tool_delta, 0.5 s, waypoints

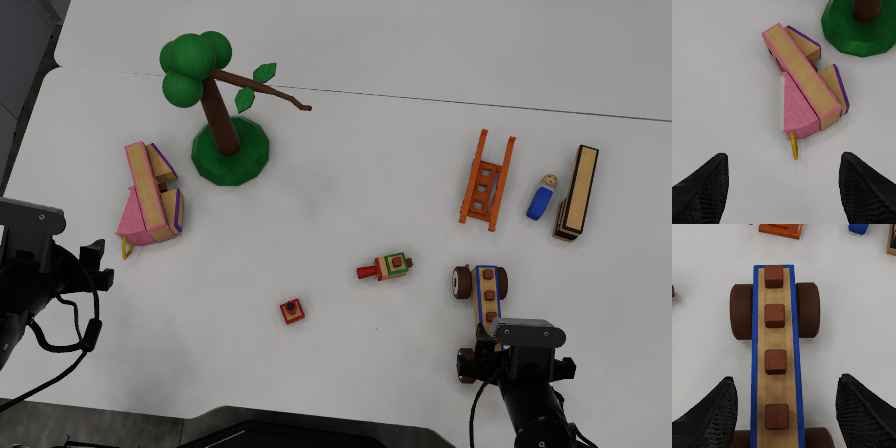R 231 766 120, 3 72 69, 100 0 -4, 49. L -329 649 213, -3 76 65, 97 17 -16, 57. Camera 870, 0 94 35, 100 0 0

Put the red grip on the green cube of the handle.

R593466525515505506506 L495614588469518550499
